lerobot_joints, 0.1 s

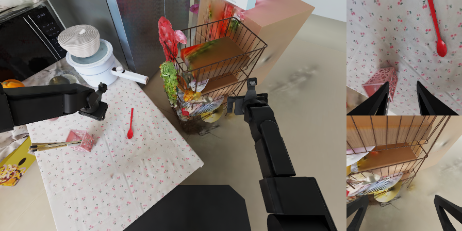R joints -6 8 0 -85 0 1 35, 606 -261 209, 83 -7 -56, 1 -99 14, 99. L joints 58 -47 -100 78 78 23 -52, 545 345 169, 9 13 -99, -29 -94 -15, 41. Torso joints 180. Base. Camera 218 27 733, 50 0 -86, 0 -100 0
{"right_j1.pos": -5.8, "right_j2.pos": 7.7, "right_j3.pos": 0.4, "right_j4.pos": -85.1, "right_j5.pos": 0.4, "right_j6.pos": 0.8, "right_j7.pos": 35.1, "right_grip.pos": 99, "left_j1.pos": 57.9, "left_j2.pos": -46.8, "left_j3.pos": -100.0, "left_j4.pos": 78.0, "left_j5.pos": 78.3, "left_j6.pos": 22.6, "left_j7.pos": -51.6, "left_grip.pos": 41, "t1.pos": 180.0, "forward.pos": 0.0, "left.pos": 0.0, "turn_left.pos": 0.0}

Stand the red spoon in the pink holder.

{"right_j1.pos": -5.8, "right_j2.pos": 7.7, "right_j3.pos": 0.4, "right_j4.pos": -85.1, "right_j5.pos": 0.4, "right_j6.pos": 0.8, "right_j7.pos": 35.1, "right_grip.pos": 99, "left_j1.pos": 55.4, "left_j2.pos": -44.9, "left_j3.pos": -98.6, "left_j4.pos": 78.0, "left_j5.pos": 78.5, "left_j6.pos": 26.0, "left_j7.pos": -46.9, "left_grip.pos": 43, "t1.pos": 180.0, "forward.pos": 0.0, "left.pos": 0.0, "turn_left.pos": 0.0}
